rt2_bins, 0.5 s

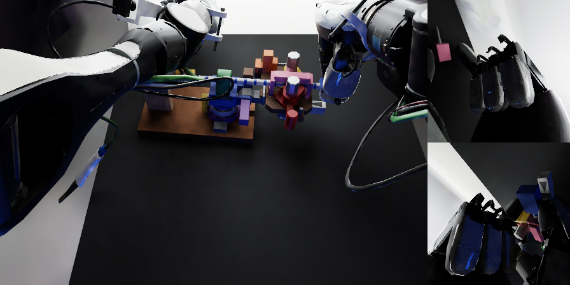R 480 -120 92, 12 47 -87, -99 16 -5, 20, tips 40 94 67, 43 48 72, 23 74 4, 38 72 -10, 49 71 -26. L 671 115 19, 12 23 -97, 89 -45 0, 26, tips 34 -98 74, 34 -46 75, 17 -76 7, 31 -76 -4, 42 -80 -24. Camera 138 46 463, 56 0 -83, -4 -100 -3

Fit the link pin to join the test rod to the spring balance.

0 128 128 128 128 128 128 255 128 128 128 128 128 128 128 128 128 128 128 128 128 128 128 128 128 125 128 127 129 201 128 129 128 128 128 128 128 128 128 128 128 128 128 128 128
